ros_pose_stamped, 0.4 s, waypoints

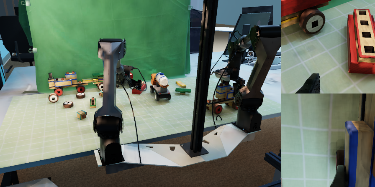R 173 -353 96, 1 -3 -100, 100 8 1, 63. L 478 78 82, 77 -48 -42, -54 -84 -3, 96. Camera -689 424 499, 88 -31 -36, -33 -94 0
right_pose: {position: {x: 0.1734, y: -0.3532, z: 0.0960}, orientation: {x: 0.677, y: 0.736, z: -0.007, w: 0.014}}
right_gripper: {position: 0.0628}
left_pose: {position: {x: 0.4779, y: 0.0781, z: 0.0824}, orientation: {x: 0.808, y: -0.244, z: 0.518, w: 0.138}}
left_gripper: {position: 0.0961}

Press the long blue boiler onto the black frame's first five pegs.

right_pose: {position: {x: 0.1752, y: -0.3497, z: 0.0965}, orientation: {x: 0.666, y: 0.746, z: -0.014, w: 0.014}}
right_gripper: {position: 0.0514}
left_pose: {position: {x: 0.4777, y: 0.0783, z: 0.0823}, orientation: {x: 0.808, y: -0.244, z: 0.518, w: 0.138}}
left_gripper: {position: 0.0967}
